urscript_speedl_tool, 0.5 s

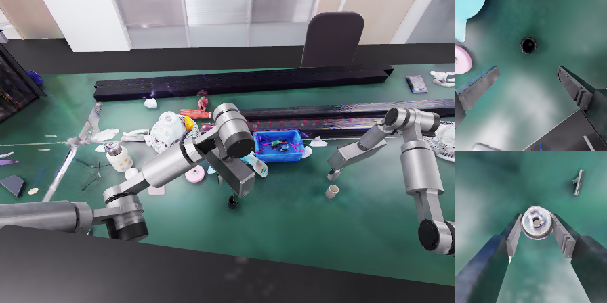R 400 679 443, -5 99 13, 92 0 39, 31. L -2 599 321, 0 100 0, 62 0 -78, 69. Base. Head 8 52. Camera 740, 0 79 62, 100 0 0

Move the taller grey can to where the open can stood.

speedl(in_tool([0.005, 0.000, -0.023, -0.01, 0.01, 0.01]), a=5) # right
rq_move(195) # right
speedl(in_tool([0.000, 0.000, 0.000, 0.00, 0.00, 0.00]), a=5) # left
rq_move(61) # left
set_base([0.000, 0.000, 0.000])
set_head([0.00, 0.00])
